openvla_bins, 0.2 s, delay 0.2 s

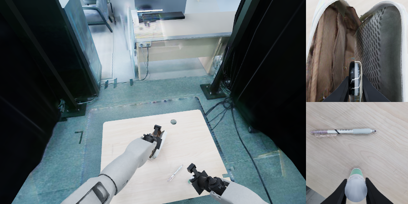R 226 441 864, -31 28 91, 75 -51 41, 24. L 19 266 1021, 22 24 95, 92 27 -28, 17. Base. Camera 1036, 1 -62 -78

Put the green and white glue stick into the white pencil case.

128 128 128 128 128 128 52 128 127 127 128 128 128 40 128 128 128
